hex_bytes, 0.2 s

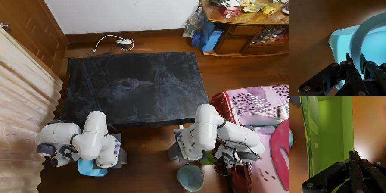R 693 1579 158, -31 92 24, 61 0 79, 2. L -654 1570 157, 17 94 28, 97 -10 -24, 17. Camera 1842, 0 89 46, 100 0 0

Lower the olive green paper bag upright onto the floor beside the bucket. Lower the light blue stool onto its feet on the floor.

7FC8018038008008008688008008008008008005BA
